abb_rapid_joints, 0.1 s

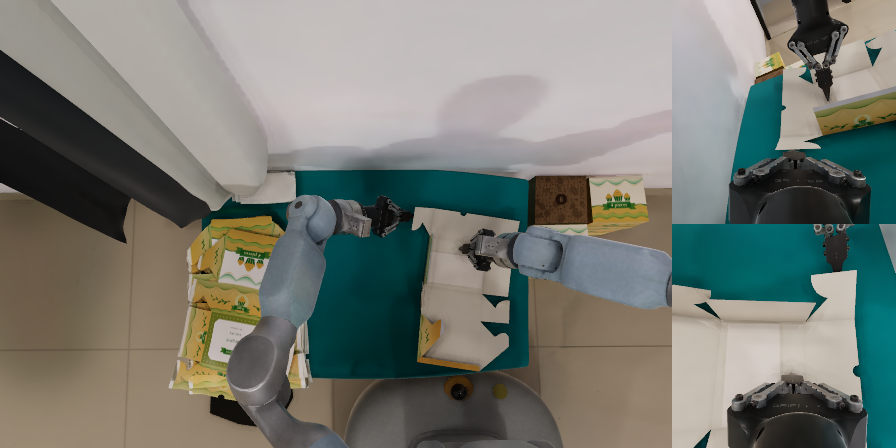R joints 32 73 -108 84 78 -21 -7, 473 -3 11, 11 30 -95, 99 -16 7, 0. L joints 6 -52 46 -52 -21 -31 49, 551 111 40, 12 -79 -60, -92 14 -37, 0. Camera 339 294 1400, 14 0 -99, 0 -100 0
T_ROB_R: MoveAbsJ [32.1,73.3,-108.4,84.0,77.9,-21.5,-7.1], vmax, fine, tool0;
T_ROB_R: g_MoveTo 0.0;
T_ROB_L: MoveAbsJ [6.4,-52.1,45.9,-52.0,-20.5,-31.0,49.3], vmax, fine, tool0;
T_ROB_L: g_MoveTo 0.0;

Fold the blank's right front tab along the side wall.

T_ROB_L: MoveAbsJ [6.5,-50.2,45.4,-58.5,-20.2,-26.9,48.1], vmax, fine, tool0;
